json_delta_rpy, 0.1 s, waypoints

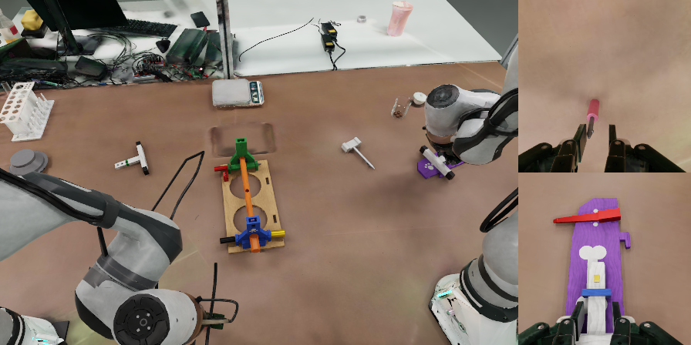R 441 -671 33, 15 -48 -86, -95 -31 1, 34. L 17 119 67, 27 -5 -96, 20 98 0, 28. Camera -202 3 857, 62 -6 -79, -10 -99 0

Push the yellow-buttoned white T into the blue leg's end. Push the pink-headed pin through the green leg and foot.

{"right": {"position": {"x": 0.7, "y": -2.1, "z": -5.6}, "rotation": {"roll": 1.3, "pitch": -1.0, "yaw": -0.8}}, "left": {"position": {"x": -3.0, "y": -5.5, "z": -10.5}, "rotation": {"roll": 0.1, "pitch": 0.9, "yaw": 1.0}, "grip": 0.31}}
